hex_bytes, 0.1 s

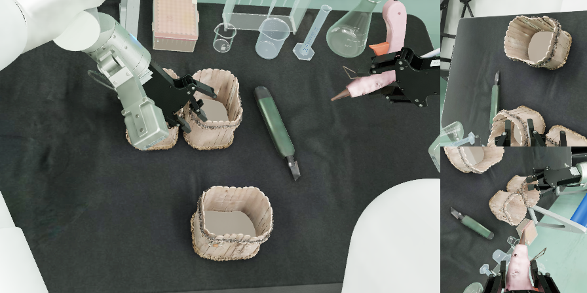R 334 583 470, -61 72 34, -67 -69 26, 35. L 104 730 471, 70 71 -8, -68 63 -37, 24. Camera 868, 17 85 50, 98 -20 0

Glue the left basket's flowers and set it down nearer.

800800800800800800FFF7A07F57C28A2776639A70
